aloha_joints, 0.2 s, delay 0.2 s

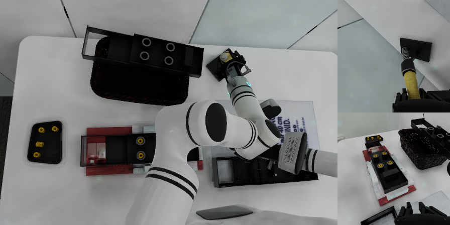R joints -5 79 -129 -115 -110 -37 134, 215 -100 109, 27 65 -71, 92 -39 0, 16. L joints -100 -122 -8 -60 -31 69 193, 473 -75 163, 82 -5 -57, -36 73 -58, 27. Camera 148 208 858, 22 -14 -97, -4 -99 14
[-1.740, -2.125, -0.148, -1.041, -0.549, 1.200, 3.366, 0.43, -0.079, 1.387, -2.259, -2.005, -1.923, -0.654, 2.337, 0.25]

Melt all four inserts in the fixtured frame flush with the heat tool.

[-1.745, -2.157, -0.079, -0.992, -0.537, 1.145, 3.352, 0.00, -0.079, 1.387, -2.259, -2.005, -1.923, -0.654, 2.337, 0.26]
